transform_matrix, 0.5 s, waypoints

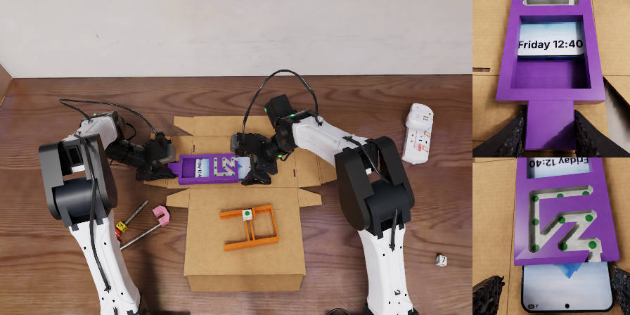R 404 24 31, -6 63 -77, 100 2 -6, 88. L 406 225 18, 1 -72 -70, -100 -2 1, 34. Camera -13 41 818, 50 1 -87, 0 -100 -1
right matrix: 0.025 0.998 -0.058 0.404 0.773 0.017 0.635 0.024 0.634 -0.061 -0.771 0.031; gripper: 0.088
left matrix: 0.022 -1.000 0.013 0.406 -0.696 -0.025 -0.717 0.225 0.717 0.007 -0.697 0.018; gripper: 0.034

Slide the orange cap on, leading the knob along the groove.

right matrix: -0.024 0.999 -0.034 0.364 0.808 0.039 0.588 0.013 0.589 -0.013 -0.808 0.099
left matrix: 0.031 -1.000 -0.005 0.406 -0.707 -0.019 -0.707 0.225 0.706 0.025 -0.708 0.015; gripper: 0.000
